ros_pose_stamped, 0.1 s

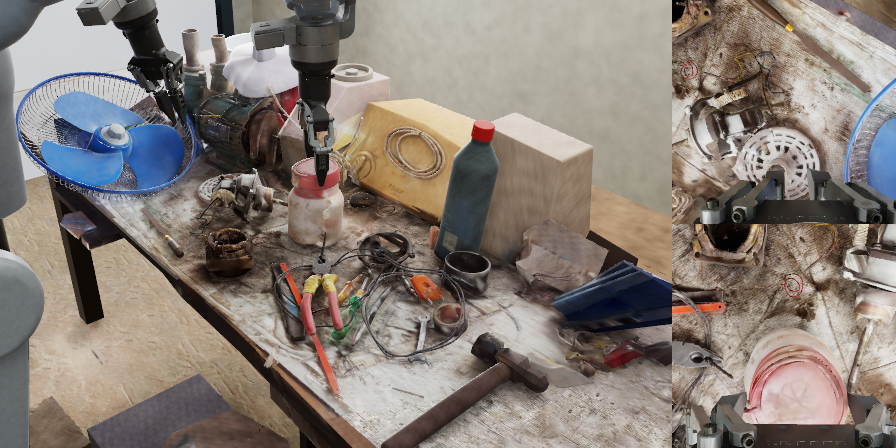R 525 -75 118, 0 0 -100, 44 90 0, 77. L 405 145 172, 26 -4 -97, -46 88 -15, 19. Camera -109 -893 627, 55 66 -51, 77 -64 0
right_pose: {position: {x: 0.5253, y: -0.0752, z: 0.1179}, orientation: {x: -0.226, y: -0.974, z: 0.000, w: 0.000}}
right_gripper: {position: 0.0774}
left_pose: {position: {x: 0.4052, y: 0.1446, z: 0.1717}, orientation: {x: -0.244, y: 0.961, z: -0.050, w: 0.121}}
left_gripper: {position: 0.0186}

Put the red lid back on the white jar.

right_pose: {position: {x: 0.5252, y: -0.0752, z: 0.1104}, orientation: {x: -0.227, y: -0.974, z: 0.000, w: 0.000}}
right_gripper: {position: 0.0366}
left_pose: {position: {x: 0.4054, y: 0.1446, z: 0.1719}, orientation: {x: -0.244, y: 0.961, z: -0.050, w: 0.121}}
left_gripper: {position: 0.0175}
